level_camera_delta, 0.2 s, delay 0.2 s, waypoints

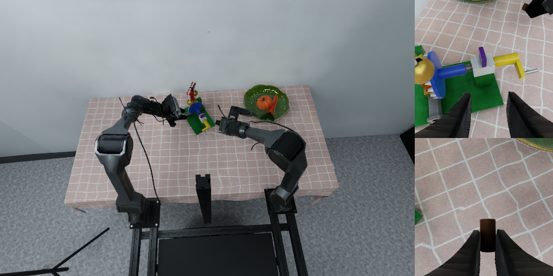R 104 909 531, 18 86 47, 94 -1 -35, 13. L -127 848 564, 74 64 22, 29 0 -96, 29. Camera 1011, -2 89 46, 100 2 0

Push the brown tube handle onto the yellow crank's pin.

R462509481499462498487 L500500499500500501501
